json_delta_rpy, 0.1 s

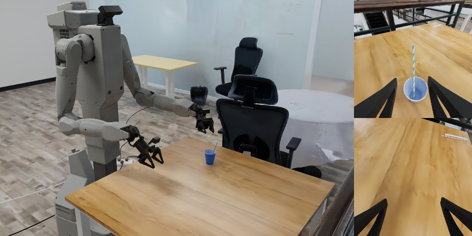R 606 -299 148, 80 -10 -60, -1 -99 16, 89. L 719 128 191, 68 -67 -31, -70 -71 -1, 49. Base. Camera 1350 -1534 922, -43 84 -34, 89 45 0

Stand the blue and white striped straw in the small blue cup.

{"left": {"grip": 0.56}}
